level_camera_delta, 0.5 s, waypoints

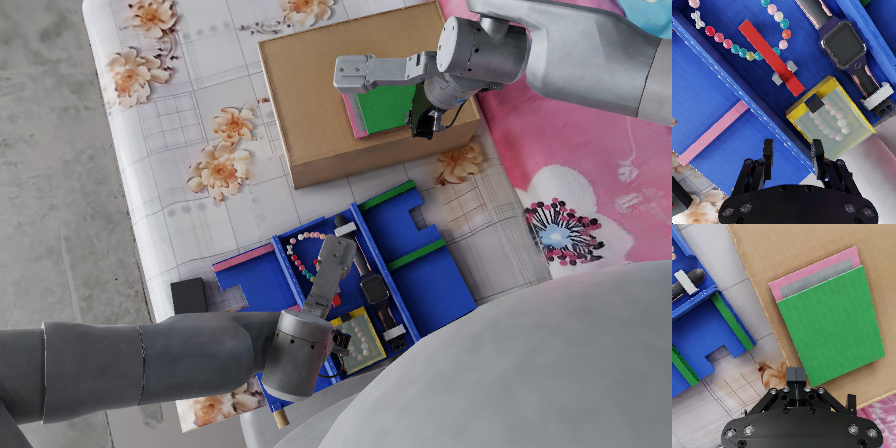R 113 846 393, -18 97 15, 11 -13 99, 0. L -20 939 93, 9 98 19, 96 -3 -29, 35. Camera 1026, 0 96 26, 100 0 0

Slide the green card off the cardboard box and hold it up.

R456503604530465482500 L414492477502559500501
